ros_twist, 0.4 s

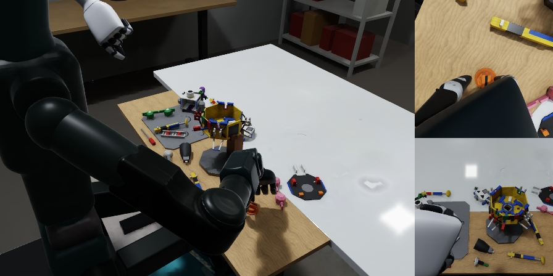R 422 -272 22, -6 13 -99, 86 51 1, 34, tips -29 53 215, -22 103 208, -28 67 143, -46 80 131, -69 90 130. L 242 115 373, 38 -10 -92, -24 -97 1, 20, tips 8 74 218, 2 115 213, 16 74 153, 34 84 140, 58 94 142. Camera -34 -789 747, 42 69 -58, 85 -52 -1

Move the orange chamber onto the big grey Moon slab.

right_twist: {linear: {x: -0.001, y: 0.001, z: -0.012}, angular: {x: 0.01, y: -0.01, z: 0.00}}
right_gripper: {position: 0.031}
right_thumb: {thumb_x: 0.000, thumb_y: 0.000, thumb_z: 0.000}
right_index: {index_x: 0.000, index_y: 0.000, index_z: 0.000}
right_middle: {middle_x: 0.000, middle_y: 0.000, middle_z: 0.000}
right_ring: {ring_x: 0.000, ring_y: 0.000, ring_z: 0.000}
right_little: {little_x: 0.000, little_y: 0.000, little_z: 0.000}
left_twist: {linear: {x: 0.000, y: 0.000, z: 0.000}, angular: {x: 0.00, y: 0.00, z: 0.00}}
left_gripper: {position: 0.027}
left_thumb: {thumb_x: -0.001, thumb_y: -0.002, thumb_z: 0.000}
left_index: {index_x: 0.000, index_y: 0.000, index_z: 0.000}
left_middle: {middle_x: 0.000, middle_y: 0.000, middle_z: 0.000}
left_ring: {ring_x: 0.000, ring_y: 0.000, ring_z: 0.000}
left_little: {little_x: 0.000, little_y: 0.000, little_z: 0.000}
